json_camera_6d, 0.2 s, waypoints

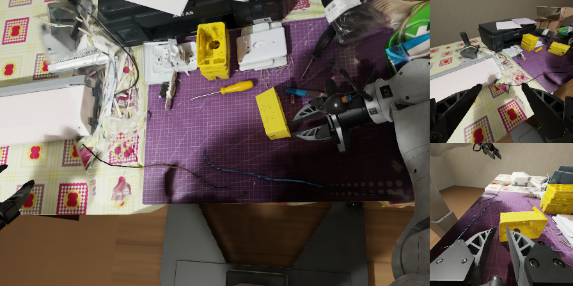R 165 -30 826, -76 26 60, -11 -96 27, 25. L -416 68 818, 49 -58 65, 87 39 -31, 82. Camera 860, -23 -26 -94
{"right": {"position": [0.165, -0.030, 0.826], "rotation": [-0.643, -0.139, -0.753, -0.110, -0.957, 0.270], "gripper": 0.025}, "left": {"position": [-0.416, 0.068, 0.818], "rotation": [0.075, -0.711, -0.699, 0.867, 0.393, -0.306], "gripper": 0.082}}

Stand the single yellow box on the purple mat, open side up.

{"right": {"position": [0.154, -0.025, 0.838], "rotation": [-0.645, -0.132, -0.753, -0.125, -0.954, 0.274], "gripper": 0.024}, "left": {"position": [-0.416, 0.068, 0.818], "rotation": [0.075, -0.711, -0.699, 0.867, 0.393, -0.306], "gripper": 0.082}}
